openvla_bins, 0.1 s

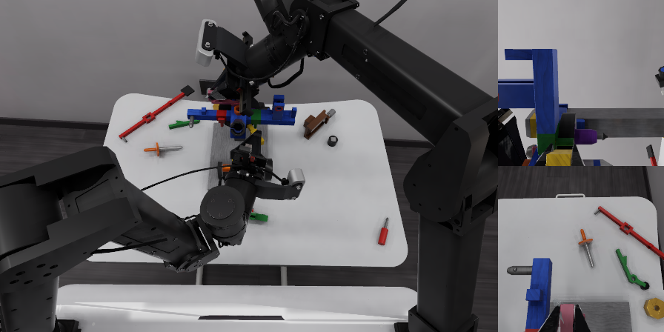R -61 -132 583, -75 31 59, 2 -87 49, 8. L 15 -51 595, 28 -84 47, -4 48 88, 13. Camera 700, 3 -48 -88

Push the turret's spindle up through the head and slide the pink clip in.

130 128 128 128 129 127 0 128 128 128 128 128 128 0
